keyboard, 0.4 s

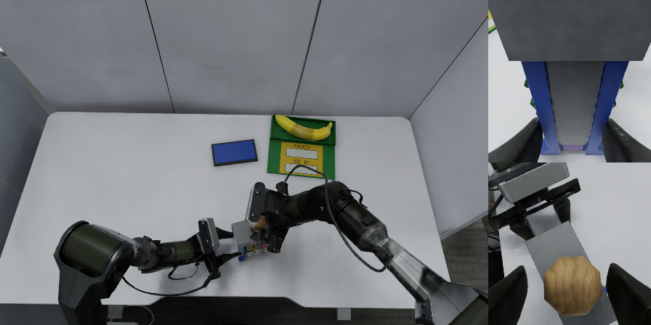R 46 746 238, -50 86 9, 16 0 99, 60. L -9 893 223, 84 49 24, 27 0 -96, 46. Camera 952, 2 89 46, 100 -2 0

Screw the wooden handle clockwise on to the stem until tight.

R> x60 L> x46
